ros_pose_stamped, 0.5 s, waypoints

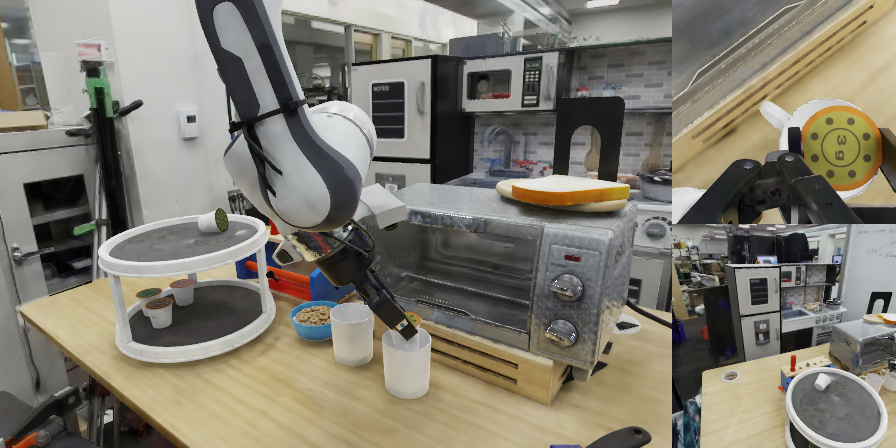R 509 -183 110, 39 -44 -81, -75 -66 -1, 50. Camera -31 -427 433, 81 52 -28, 53 -85 -5
pose: {position: {x: 0.5086, y: -0.1830, z: 0.1098}, orientation: {x: 0.864, y: -0.395, z: 0.285, w: 0.127}}
gripper: {position: 0.0496}

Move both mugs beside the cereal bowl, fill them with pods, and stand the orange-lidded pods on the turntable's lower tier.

pose: {position: {x: 0.5118, y: -0.1854, z: 0.0970}, orientation: {x: 0.862, y: -0.395, z: 0.289, w: 0.133}}
gripper: {position: 0.0307}
